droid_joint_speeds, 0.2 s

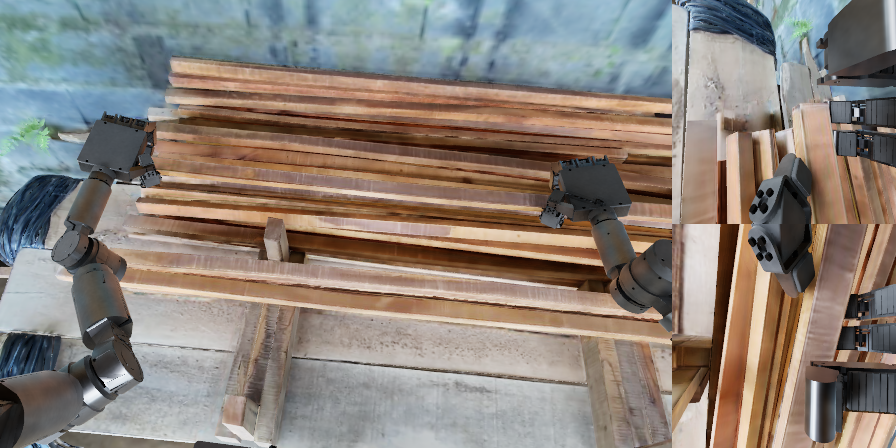R joints -67 75 -132 79 128 32 67, 649 -338 182, 6 1 -100, -91 41 -5, 28, tips -59 -76 127, -68 -112 134, -42 -126 131, -6 -90 63. L joints -109 -84 -131 56 -101 -41 -52, 655 539 189, 10 -1 -99, 90 42 9, 29, tips -56 89 121, -61 128 121, -34 142 124, -11 105 32. Camera 48 53 1041, 51 6 -86, 12 -99 0

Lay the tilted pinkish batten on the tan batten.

[0.00, -0.06, -0.06, 0.16, 0.13, 0.10, -0.07, 1.00, 0.000, 0.000, 0.000, 0.000, 0.000, 0.000, 0.000, 0.000, 0.000, 0.000, 0.000, 0.000, 0.11, 0.03, 0.02, 0.37, 0.27, 0.03, -0.45, 1.00, 0.000, 0.000, 0.000, 0.000, 0.000, 0.000, 0.000, 0.000, 0.000, 0.000, 0.000, 0.000]
